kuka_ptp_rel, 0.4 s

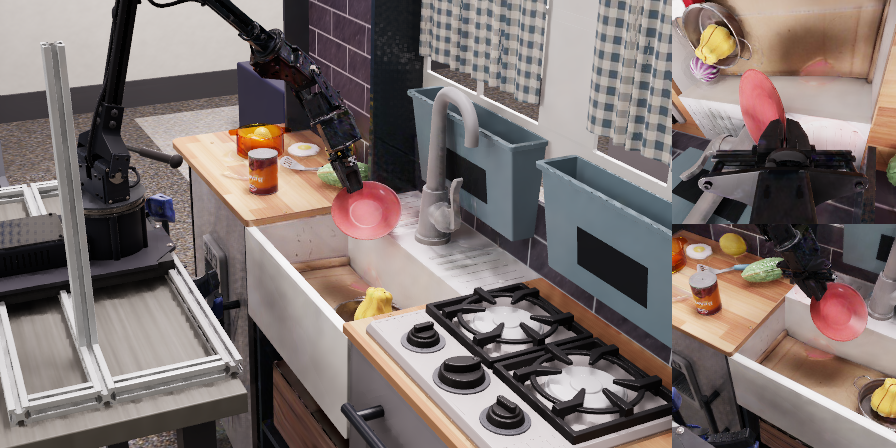R joints 12 16 25 -39 44 45, 337 5 204, 28 -40 -87, 14 92 -37, 4. Camera -195 -1134 697, 37 83 -41, 91 -41 0

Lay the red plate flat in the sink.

PTP_REL {A1 -4.52, A2 1.86, A3 -3.87, A4 12.70, A5 5.17, A6 13.38}
GRIP(0.0)
